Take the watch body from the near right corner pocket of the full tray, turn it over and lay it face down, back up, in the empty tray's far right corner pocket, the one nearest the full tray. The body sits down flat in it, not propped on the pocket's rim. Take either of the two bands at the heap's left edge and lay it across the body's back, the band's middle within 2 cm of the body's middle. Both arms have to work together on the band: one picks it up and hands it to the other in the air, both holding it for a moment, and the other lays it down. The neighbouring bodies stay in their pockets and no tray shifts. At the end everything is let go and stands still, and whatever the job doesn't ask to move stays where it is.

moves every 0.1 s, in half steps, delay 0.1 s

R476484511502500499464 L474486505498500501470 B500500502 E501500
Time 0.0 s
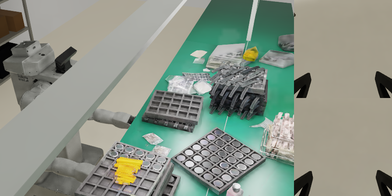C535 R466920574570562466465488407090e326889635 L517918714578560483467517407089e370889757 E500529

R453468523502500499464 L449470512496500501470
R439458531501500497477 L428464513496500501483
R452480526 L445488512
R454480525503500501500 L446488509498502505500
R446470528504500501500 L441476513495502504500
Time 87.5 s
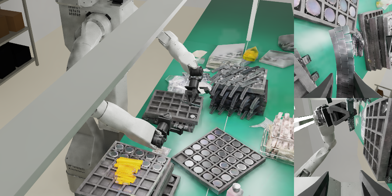C535 R528780609535501594498600499043e419719555 L558791646478563426452427452027e530753787 E500529

R502492499 L534494524526514471500
R491510503 L528494519525514474500e548438491
R492508503 L515504518525514476500e552434490
L519506523529514475500e548434487
R501496497 L532496523528514473500
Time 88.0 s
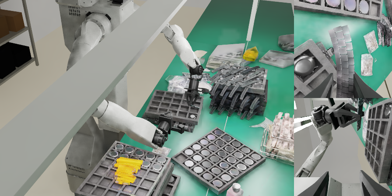C535 R528779609535500594499600500043e419718555 L561796652484583446432451445027e540741785 E500529

R501494497 L533490516525514474500
R501496497 L522504513525514474500e535448474
L506520511526516478500e538444469
L512530509527516475500e534452460
L522528501524516472500
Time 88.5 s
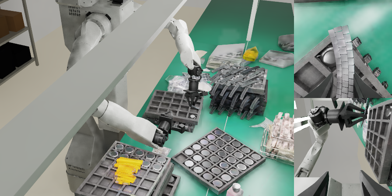C535 R529778609535500594500600500043e420718555 L565802659497595469418480446027e548731781 E500529

L517532494518512479500
L502542495515508488500e513482461
L495544498510506492500e514482467
L502520495506504494500
Re505488496 L514500486
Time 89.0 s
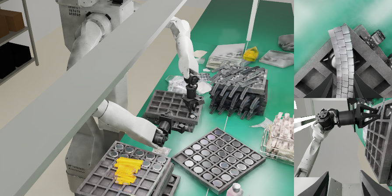C535 R529778609535500594500600500043e420718555 L566813660508598483412499452027e551728772 E500529

Re505488496 L509506490
R504492499 L505514496
R504490499 L499508498
L497510497
R494504502 L497512497
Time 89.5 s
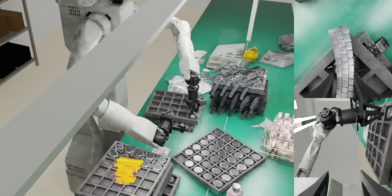C535 R529778608535500594501600500043e420717555 L569814659510598483413500451027e551728771 E500529

L499514496
L497516499
R502496499 L499510498
R502496499 L497504499
hold
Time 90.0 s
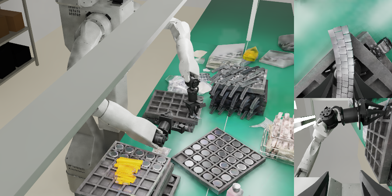C535 R529778609535500594500600500043e420717555 L569818659510598483413500451027e551730770 E500529

L499498496
L499498496
L499498496
hold
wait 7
L500498500500500500518
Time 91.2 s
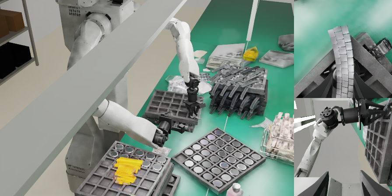C535 R529778609535500594500600500043e420717555 L568818658510598483413500452027e550730770 E500529

L500496500500500500518
L500496500500500500512
hold
hold
hold
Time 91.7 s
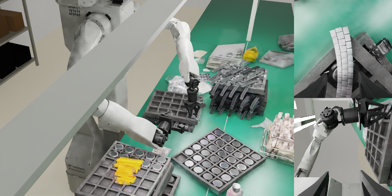C535 R529778609535500594500600500043e420717555 L568818658510598483413500452043e551729770 E500529

L500488500
L500478500
L501452502
L501430502499500498500
L499414504489500493500
L495412510481500488500
L482422519477498485500
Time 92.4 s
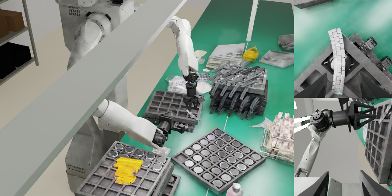C535 R529778609535500594500600500043e420717555 L566805657512597478412500452043e552726773 E500529

L477428523476498485500e491474574
L483458517485500493500e494480547
L498482513
L511496507
L507494502
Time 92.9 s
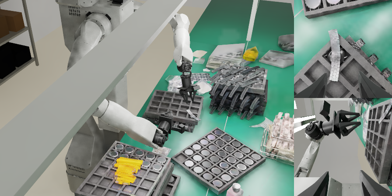C535 R529778609535500594500600500043e420717555 L561795660518592465412499452043e551722785 E500529

L505494502
L505496502
L504496501
L503496501
hold
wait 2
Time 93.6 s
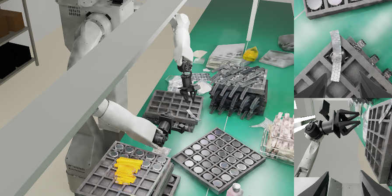C535 R529778609535500594500600500043e420717555 L562794660519592465412500452043e551722785 E500529

hold
R501496502
hold
hold
hold
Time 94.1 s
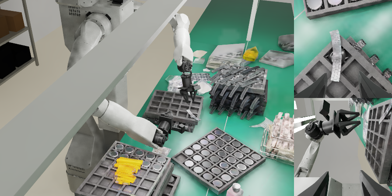C535 R529778609535500594500600500043e420717555 L562794660519592465412500452043e551722785 E500529

hold
hold
hold
hold
hold
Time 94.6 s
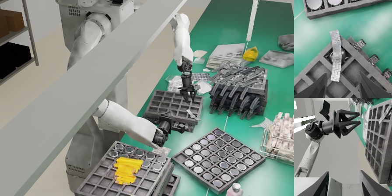C535 R529778609535500594500600500043e420717555 L562794660519592465412500452043e551722785 E500529

done
